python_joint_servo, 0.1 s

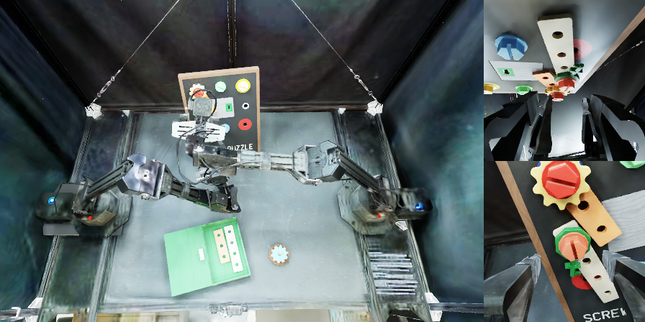R joints -5 44 -48 -63 82 96, 229 109 241, 89 11 -44, 2 -97 -22, 59. L joints -2 46 3 90 119 -143, 178 78 165, 89 27 36, -24 96 -14, 49. Camera -286 -20 962, 44 -1 -90, -1 -100 0
right.servo_j([-0.080, 0.760, -0.840, -1.102, 1.428, 1.678])
right.gripper.move(0.059)
left.servo_j([-0.043, 0.798, 0.048, 1.570, 2.069, -2.499])
left.gripper.move(0.049)

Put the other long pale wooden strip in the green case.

right.servo_j([-0.091, 0.781, -0.846, -1.107, 1.424, 1.673])
left.servo_j([-0.004, 0.844, 0.013, 1.600, 2.087, -2.555])
left.gripper.move(0.050)
